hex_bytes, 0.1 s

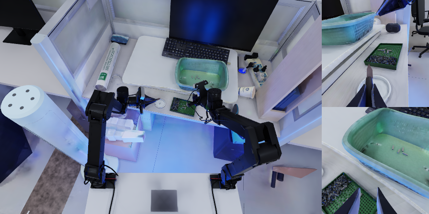R 207 798 561, -30 49 82, 92 -7 38, 23. L -26 881 569, 99 10 14, 13 7 -99, 11. Camera 873, 2 86 51, 100 -2 0

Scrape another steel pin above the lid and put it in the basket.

7A17E383182A7FB7F0BFF800800800800800800FFF
